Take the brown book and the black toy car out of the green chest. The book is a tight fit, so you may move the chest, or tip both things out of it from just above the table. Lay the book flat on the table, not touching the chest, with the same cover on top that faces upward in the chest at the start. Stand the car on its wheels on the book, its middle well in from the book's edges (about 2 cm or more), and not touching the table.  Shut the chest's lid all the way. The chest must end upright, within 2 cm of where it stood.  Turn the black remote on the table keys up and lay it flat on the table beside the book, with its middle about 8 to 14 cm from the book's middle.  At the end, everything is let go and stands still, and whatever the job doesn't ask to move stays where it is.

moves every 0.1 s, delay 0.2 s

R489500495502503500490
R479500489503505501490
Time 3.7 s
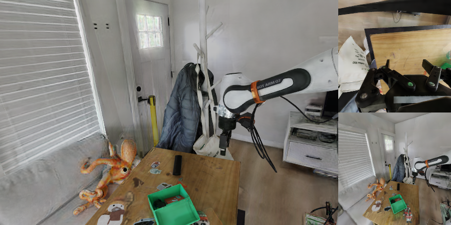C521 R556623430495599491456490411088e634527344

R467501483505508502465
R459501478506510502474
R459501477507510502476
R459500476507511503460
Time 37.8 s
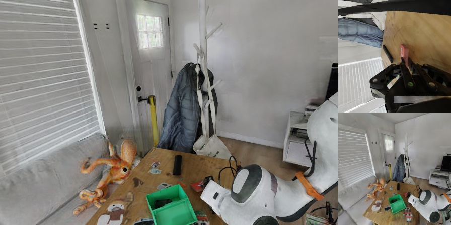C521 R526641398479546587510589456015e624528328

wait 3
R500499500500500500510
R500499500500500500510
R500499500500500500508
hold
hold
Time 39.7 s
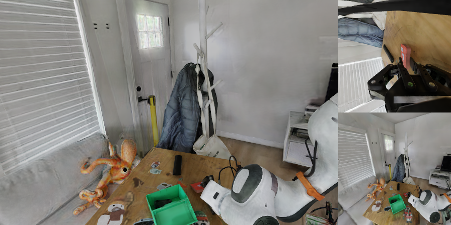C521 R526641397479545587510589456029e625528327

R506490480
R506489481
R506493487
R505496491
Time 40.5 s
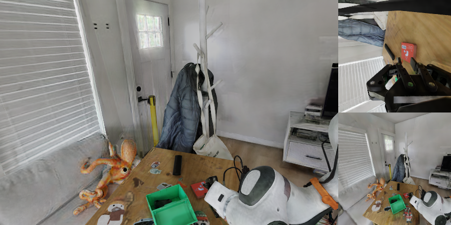C521 R528636391479545587509589456031e632529323

R502502496
R501501497
hold
hold
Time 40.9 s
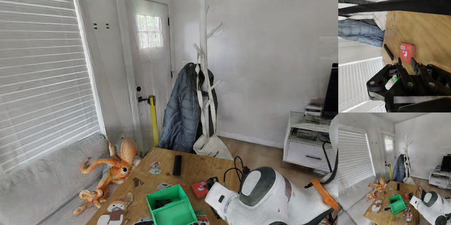C521 R528637390479546586510589455032e632529322

hold
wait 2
R497497500498503501506
R494494500496505502506
R488488499492509504519
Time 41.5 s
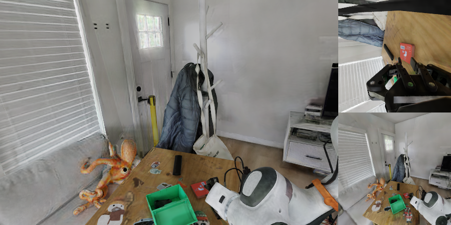C521 R529637390479546586510589455032e632529322

R482482499490513506515
R477478498487516507527
R475476499486518508517
R474479499485519508527
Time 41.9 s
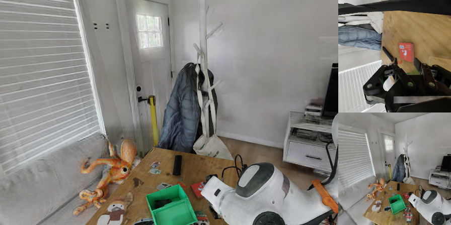C521 R527634389485553584501585447051e633529322

R474484500485519507519
R473492500484520506510
R473498500484520506500
R472503500483520506500
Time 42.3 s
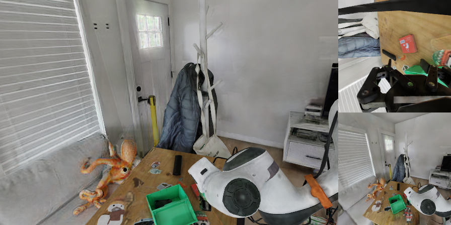C521 R521626387494564577483575436079e632528324

R472505501483520506500
R472506501483521506500
R472507501484522507500
R472507502484523507500
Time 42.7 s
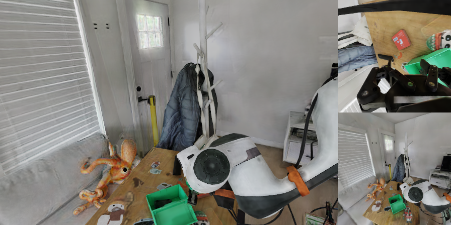C521 R515625386501576565466561429080e626528329

R473507502484523507500
R473507503484523506500
R473507503484523506500
R473507503484523506500
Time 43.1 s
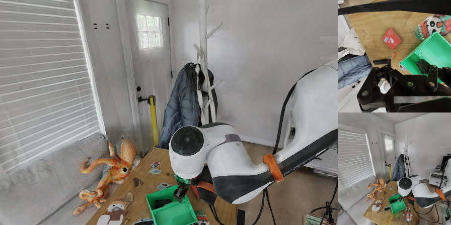C521 R509625384505586550448545428080e619527335

R473507503483523506500
R473509503483524506500
R473510503483524506500
R472514503484523505500
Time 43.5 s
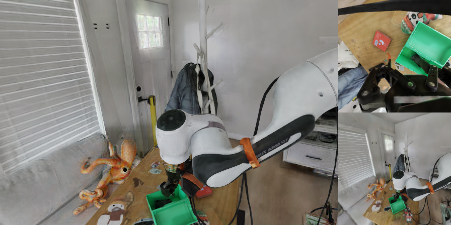C521 R502625382506594534431528433080e613528340

R473516503485521504500
R478516503488517502500
R480516504489515502500
R482515505491514502500
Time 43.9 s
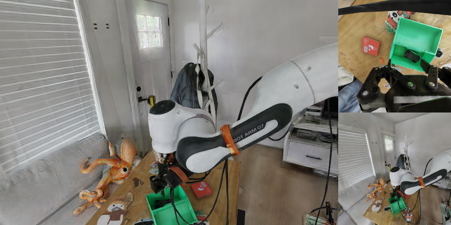C521 R495626381503598517418513444080e607529344

R484513506492513502500
R485513507493512501500
R488512507494510501500
R488512507494509501500
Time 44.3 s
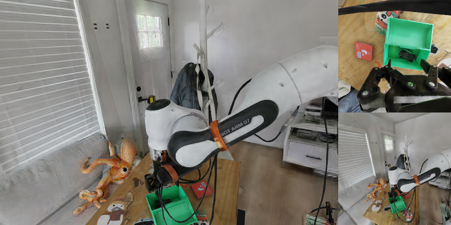C521 R491628381502600509412506452080e604531347

R488513507494509501500
R488513507494510501500
R490512507495508500500
R492511507497507499500
